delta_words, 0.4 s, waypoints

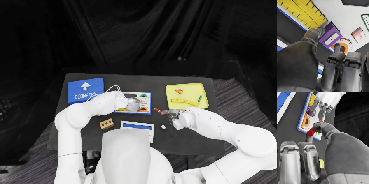R 151 980 320, -90 43 12, -44 -89 -11, 11, tips -40 -87 194, -40 -103 194, -22 -77 99, -3 -78 93, 16 -85 82. L -32 1109 409, 5 92 39, 100 -5 -3, 43, tips -52 67 199, -52 118 198, -28 75 100, -8 77 94, 9 86 86. Camera 1154, 0 90 43, 100 0 0

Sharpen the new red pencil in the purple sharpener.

R right 0 close 10t500501500i500500500m500500500 L up 35 away 1 tipaway 0 open 2t500500500i500500500r500500500l500500500
